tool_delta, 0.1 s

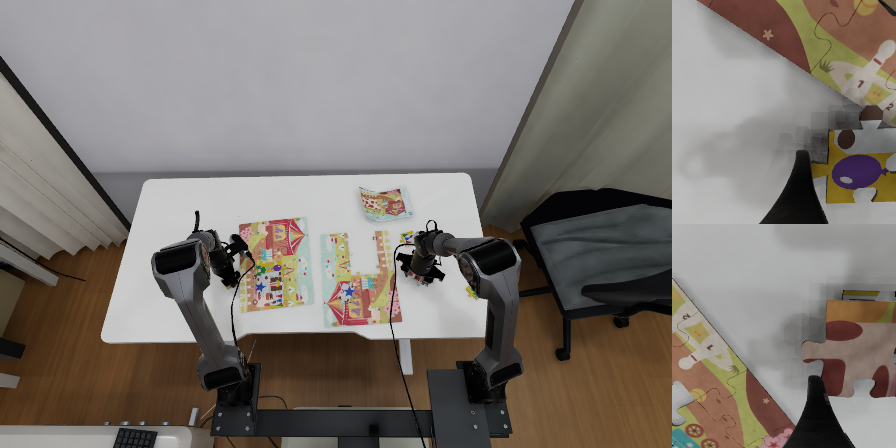R 220 1100 442, 0 100 -2, 87 -1 -50, 46. L -358 1113 451, 1 100 -5, 66 -5 -75, 53. Camera 1144, -2 87 50, 100 2 0

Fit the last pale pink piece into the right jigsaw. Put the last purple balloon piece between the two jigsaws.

R512474490500501489497 L517524487504503482498
